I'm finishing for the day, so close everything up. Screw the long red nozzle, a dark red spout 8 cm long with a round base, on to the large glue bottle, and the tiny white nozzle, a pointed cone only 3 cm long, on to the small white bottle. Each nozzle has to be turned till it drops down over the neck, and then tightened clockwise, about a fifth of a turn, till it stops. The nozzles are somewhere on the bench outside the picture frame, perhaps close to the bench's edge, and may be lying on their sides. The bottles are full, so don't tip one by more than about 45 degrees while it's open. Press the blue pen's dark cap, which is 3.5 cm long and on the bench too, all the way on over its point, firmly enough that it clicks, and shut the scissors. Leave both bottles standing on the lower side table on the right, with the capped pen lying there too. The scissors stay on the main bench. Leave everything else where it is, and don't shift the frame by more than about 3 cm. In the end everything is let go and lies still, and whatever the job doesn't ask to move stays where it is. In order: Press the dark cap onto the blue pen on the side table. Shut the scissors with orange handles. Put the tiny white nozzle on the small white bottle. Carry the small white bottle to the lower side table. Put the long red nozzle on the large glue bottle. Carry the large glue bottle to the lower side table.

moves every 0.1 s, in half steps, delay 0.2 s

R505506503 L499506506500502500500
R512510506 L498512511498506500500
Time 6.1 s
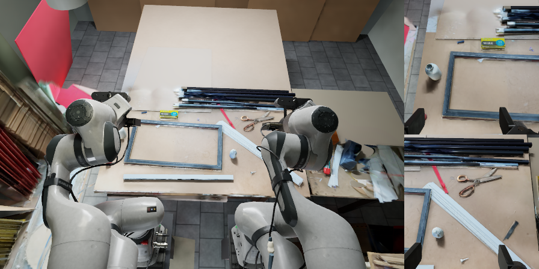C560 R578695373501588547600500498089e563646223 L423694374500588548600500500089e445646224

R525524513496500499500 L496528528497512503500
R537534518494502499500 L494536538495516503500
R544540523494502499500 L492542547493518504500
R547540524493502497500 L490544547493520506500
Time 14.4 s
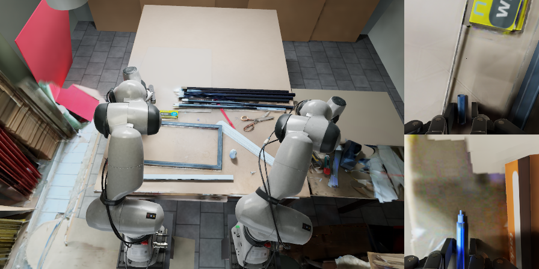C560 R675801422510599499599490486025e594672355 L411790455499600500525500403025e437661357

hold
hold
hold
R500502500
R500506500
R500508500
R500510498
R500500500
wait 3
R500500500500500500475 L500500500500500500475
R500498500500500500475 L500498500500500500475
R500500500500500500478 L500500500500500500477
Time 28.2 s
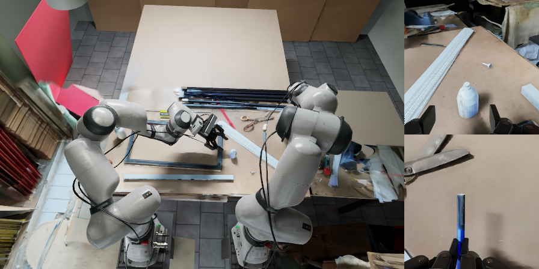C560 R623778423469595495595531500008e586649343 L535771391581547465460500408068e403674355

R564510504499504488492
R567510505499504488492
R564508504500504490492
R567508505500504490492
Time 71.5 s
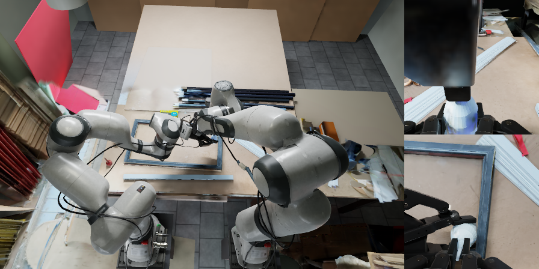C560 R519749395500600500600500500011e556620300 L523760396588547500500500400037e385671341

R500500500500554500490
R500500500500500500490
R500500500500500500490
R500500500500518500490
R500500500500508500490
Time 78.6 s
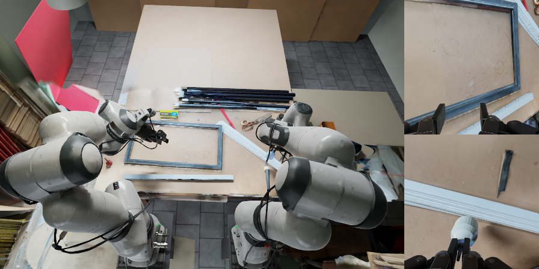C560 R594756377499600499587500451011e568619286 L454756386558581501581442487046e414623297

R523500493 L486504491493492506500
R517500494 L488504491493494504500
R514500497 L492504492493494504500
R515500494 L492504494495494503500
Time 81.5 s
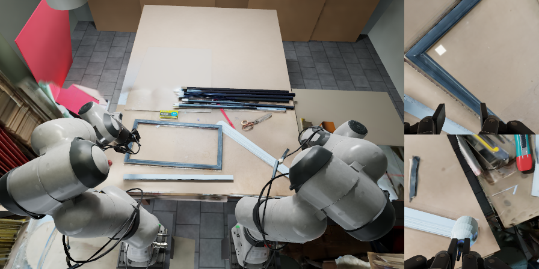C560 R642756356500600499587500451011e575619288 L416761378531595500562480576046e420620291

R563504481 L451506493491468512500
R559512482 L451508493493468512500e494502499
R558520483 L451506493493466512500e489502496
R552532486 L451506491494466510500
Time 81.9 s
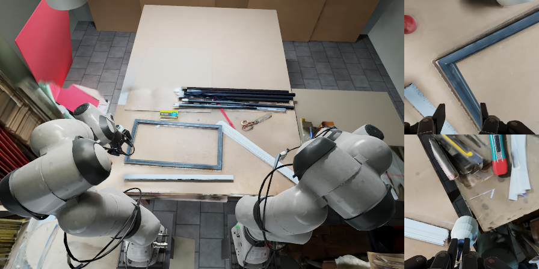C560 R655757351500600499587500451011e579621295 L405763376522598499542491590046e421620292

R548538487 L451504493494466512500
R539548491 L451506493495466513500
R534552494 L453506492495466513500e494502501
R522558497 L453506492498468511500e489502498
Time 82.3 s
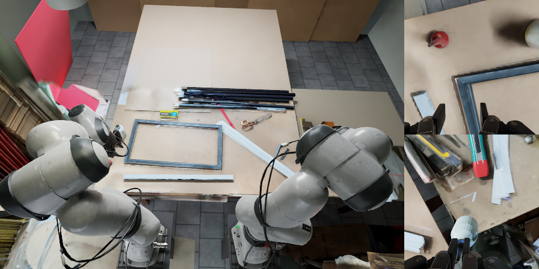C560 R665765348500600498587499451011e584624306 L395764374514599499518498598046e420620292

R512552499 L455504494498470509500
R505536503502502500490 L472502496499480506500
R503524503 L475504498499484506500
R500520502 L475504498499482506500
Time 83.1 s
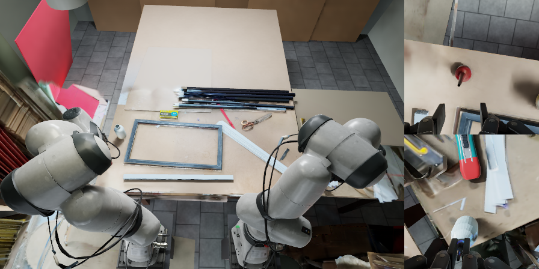C560 R668779347500600498587499451011e590630318 L381765372503600500485501599046e421621295

R500506500 L485502497500490502500
R500508500 L485502499501490504500
R500506502 L487502499500492502500
R500504502 L492502500500494502500
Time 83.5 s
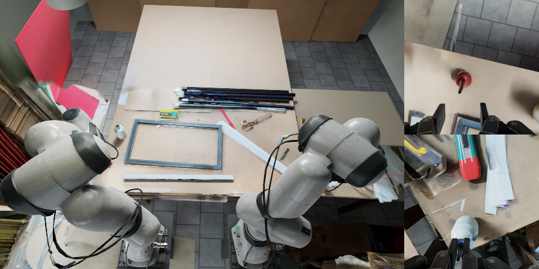C560 R668780347500600498587499451011e590631318 L378766371501600500477500597046e421621295

L494500501e494502499
Le493502496
hold
hold
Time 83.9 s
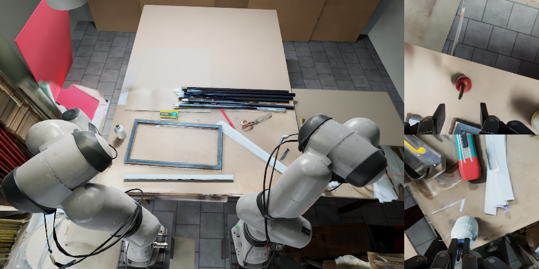C560 R669780347500600499587499451011e591631319 L377766371500600500475500597046e421621296

hold
hold
hold
hold
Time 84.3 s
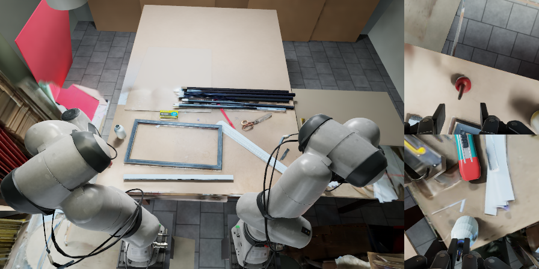C560 R669780347500600499587500451011e591631319 L377766371500600500475500597046e420621295

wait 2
R500506500
R500510500
R500512500
R500510502
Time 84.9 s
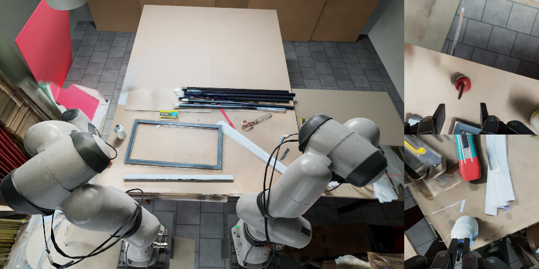C560 R668781347500600499587500451011e591632319 L377766371500600500475500597046e420621295

R500508502
R500508500
R500508500
R500506500
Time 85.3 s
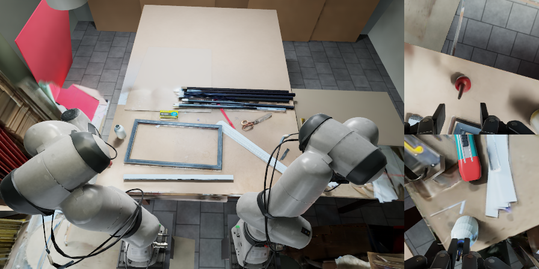C560 R669783347500600499587500451011e592633320 L377766371500600500475500597046e420621295

R500508500
R500508500
R500500500
hold
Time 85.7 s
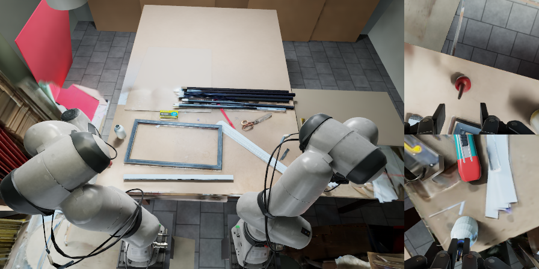C560 R669784348500600499587500451011e593633321 L377766371500600500475500597046e420621295

hold
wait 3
R500498498500500500514
R500496498500500500506
R498460500500500500513
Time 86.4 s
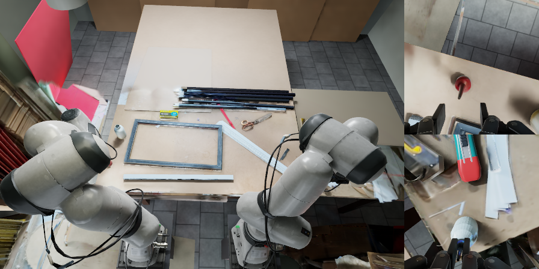C560 R669784348500600499587500451011e592632320 L377766371500600500475500597046e420621295

R496424501
R471410507505496503505
R450428507507492504500
R435470511507488503500
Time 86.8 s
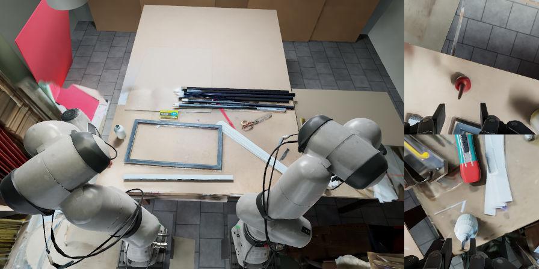C560 R667771349499600500588501452025e588628314 L377766371500600500475500597046e420621295

R432492516507488503500
R436504515509490502500
R439500518511488504500
R435496521512486506500
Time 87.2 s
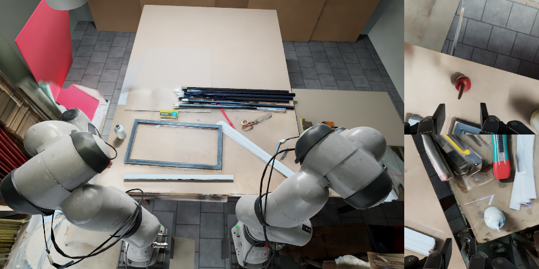C560 R653768351496600505591505459025e581623303 L377766371500600500475500597046e420621295

R436498523509488504500
R436500527511488504500
R437498531511488504500
R441496530511488504500
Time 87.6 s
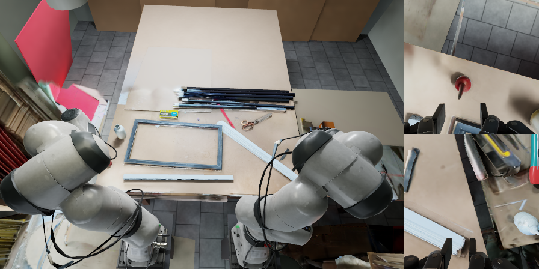C560 R640768356492599511595511469025e578621298 L377766371500600500475500597046e420621295

R447496537511486504500
R449500545512486506500
R456500547511488504500
R456500547509488504500
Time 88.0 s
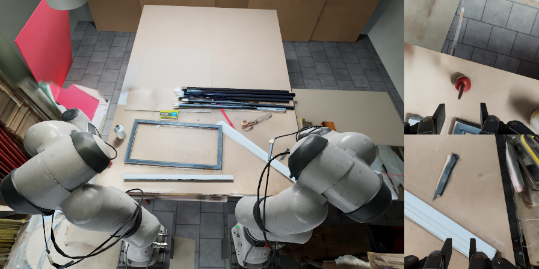C560 R627768364487598517597516480025e576620296 L377766371500600500475500597046e420621295

R452500548509488504500
R454498548509488504500
R454498548509488504500
R452500548511488504500
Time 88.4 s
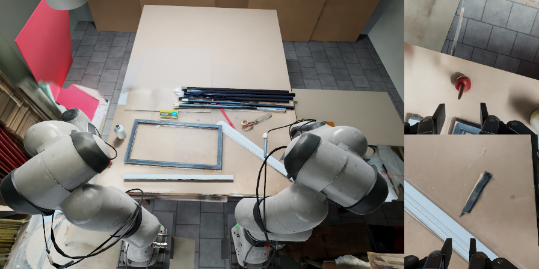C560 R617768374483596521597520490025e574620299 L377766371500600500475500597046e420621295

R449500547509490504500
R449500545509490504518
R446498543509488504518
R446498541509490504515
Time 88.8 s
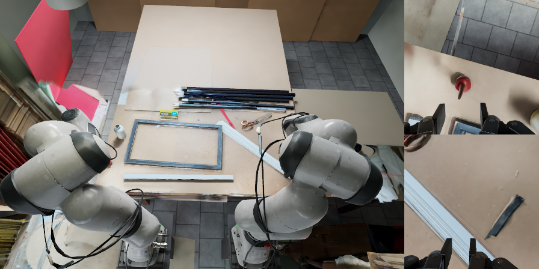C560 R606768383478594525597523500028e572621302 L377766371500600500475500597046e420621295

R445500539509490504532
R445500539509490504527
R445500539509490504523
R443498536509490502527
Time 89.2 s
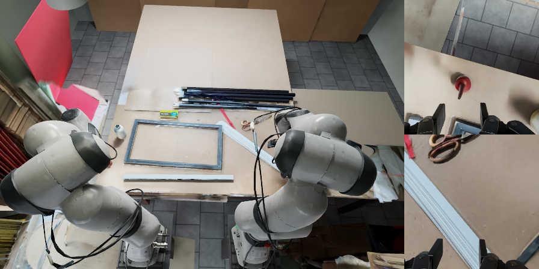C560 R594768391472592529596526509056e570621305 L377766371500600500475500597046e420621295

R440498534509492502517
R442498532507492503510
R439500530507490503500
R439500530509490504500
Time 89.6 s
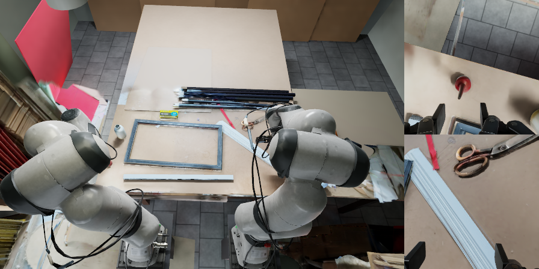C560 R581768397468590531595527517083e568622308 L377766371500600500475500597046e420621295

R439500529509492504500
R440500526507492503500
R438498525507492503500
R441498522507492503500
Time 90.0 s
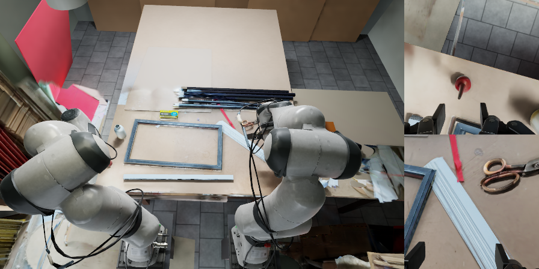C560 R568768403464587533592529525083e565623311 L377766371500600500475500597046e420621295

R469498515506496501500
R476500512504496501500
R473498508504496501500
R467498510504496501500
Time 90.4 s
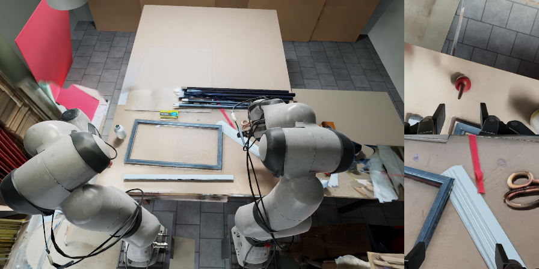C560 R559768406461585534591529530083e563623313 L377766371500600500475500597046e420621295

R477500507
R483500508504498501500
R487498507
R487498507
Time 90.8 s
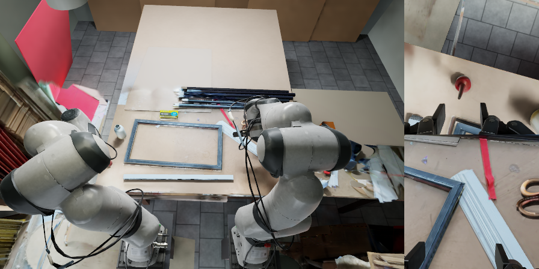C560 R553768407459585535590529533083e562624314 L377766371500600500475500597046e420621295

R487498505502498501500
R487498505
R489498507
R495498505
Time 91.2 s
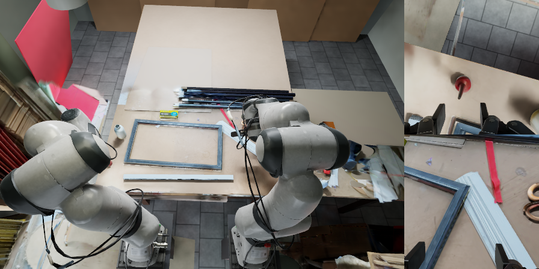C560 R550768407458584535589530534083e561624314 L377766371500600500475500597046e420621295

hold
hold
hold
hold
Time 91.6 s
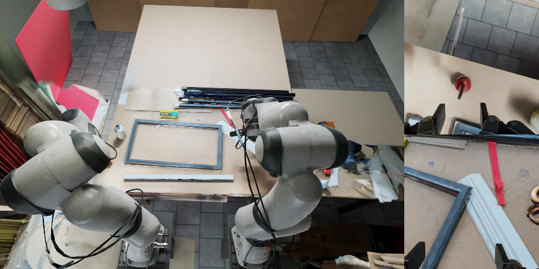C560 R549768408458584535589530535083e561624314 L377766371500600500475500597046e420621295

R470500505504494501500
R441500510507490503500
R427502511507490503500
R432502510507492503500
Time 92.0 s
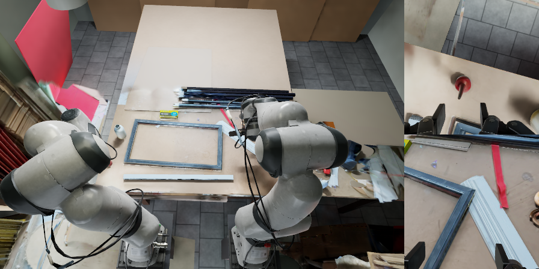C560 R543767409456582536587530539083e560624315 L377766371500600500475500597046e420621295

R433500505507492503500
R435500503507492503500
R434500501507490503500
R433500501507490504500
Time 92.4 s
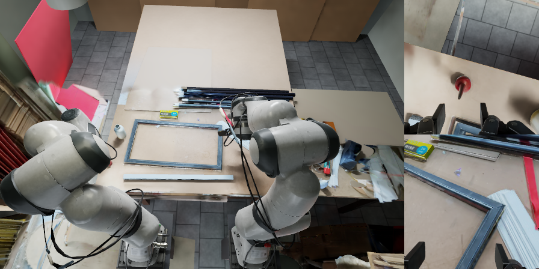C560 R528768410452580536584530546083e556625317 L377766371500600500475500597046e420621295

R434500501507492504500
R434502497507490503500
R433502495507490503500
R435500495507490503500
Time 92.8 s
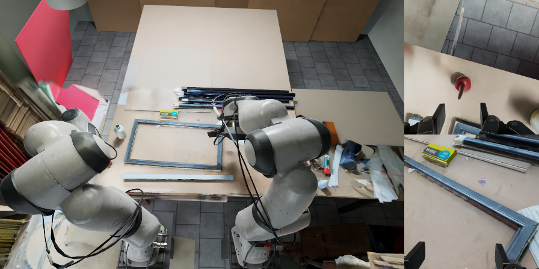C560 R514768409447576537579529554083e553626318 L377766371500600500475500597046e420621295

R437500492509490502500
R436500488509490504500
R435500486507490504500
R435500484507490504500
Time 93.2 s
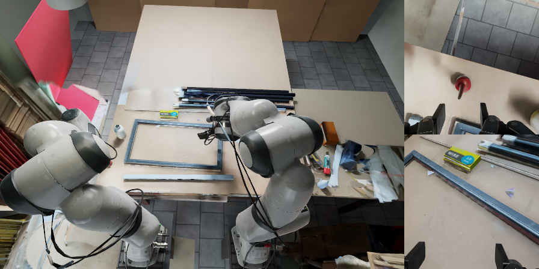C560 R500767407442573536574528562083e550627319 L377766371500600500475500597046e420621295

R435500484509488504500
R436502480509488504500
R438502481509488504500
R435500484509488504500
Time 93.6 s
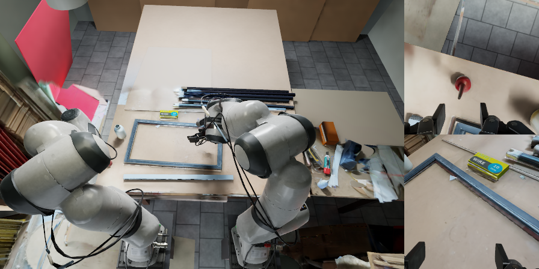C560 R486768403437569535567526569083e546628320 L377766371500600500475500597046e420621295

R435500484509488504500
R434500489509486504500
R434500497510486506500
R434500501510488506500
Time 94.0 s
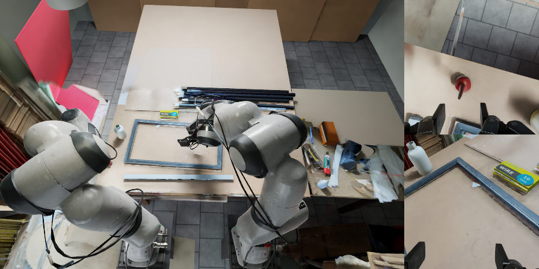C560 R472767400431565533559523577083e542630322 L377766371500600500475500597046e420621295

R435502505509488504500
R432500508509488504500
R435500511509488504500
R435502513507488503500
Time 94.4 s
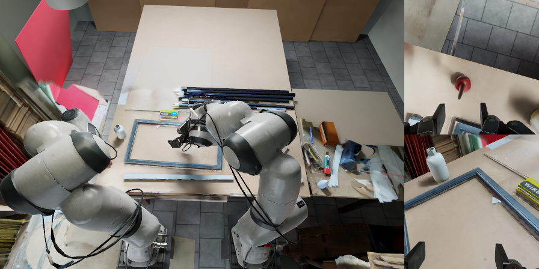C560 R458767400426560531550520584083e538634325 L377766371500600500475500597046e420621295

R434502515507488504500
R432500518509488504500
R434504515509488504500
R434502517507488503500
